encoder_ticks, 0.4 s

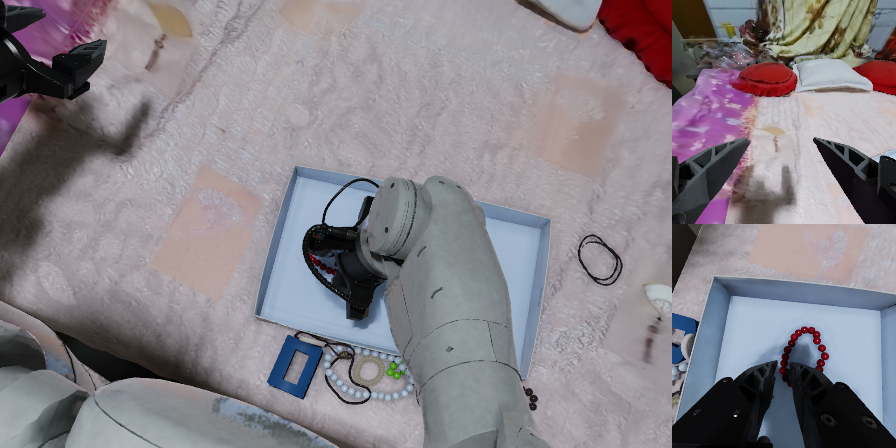R joints -80 -56 46 -76 -28 3 57, 281 -154 20, -7 34 -94, 98 21 1, 17. L joints 125 -80 -91 -123 -7 30 -3, 369 210 239, 82 -9 -56, -11 -99 0, 79. Camera 56 -235 942, 29 12 -95, 37 -93 0
1134,1409,2571,1183,1724,2079,2696,17,3468,1143,1008,651,1967,2394,2015,79

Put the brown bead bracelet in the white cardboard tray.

1119,1453,2589,1124,1742,2091,2718,18,3468,1143,1008,651,1967,2394,2015,79
